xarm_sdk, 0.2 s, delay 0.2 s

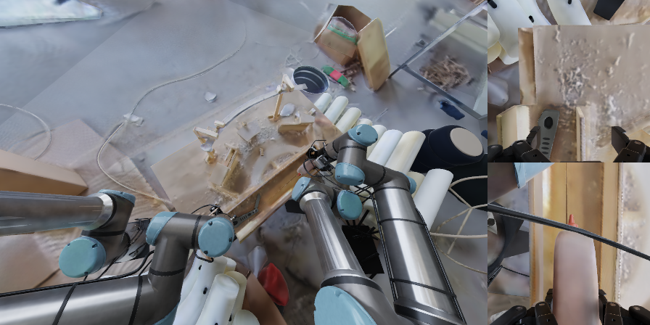R 218 -453 104, 0 -1 -100, 88 47 0, 52. L 22 32 120, 3 -2 -100, 89 45 2, 88. Camera 74 -3 765, 29 -13 -95, -17 -98 9
right.set_servo_cartesian([218.3, -453.3, 103.8, -179.9, 0.3, 118.2])
right.set_gripper_position(509)
left.set_servo_cartesian([21.9, 31.6, 120.2, 179.1, 1.5, 116.9])
left.set_gripper_position(850)

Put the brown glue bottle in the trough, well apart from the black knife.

right.set_servo_cartesian([219.2, -453.4, 71.1, -179.9, 0.3, 118.1])
right.set_gripper_position(117)
left.set_servo_cartesian([21.9, 31.6, 120.3, 179.1, 1.5, 116.9])
left.set_gripper_position(846)
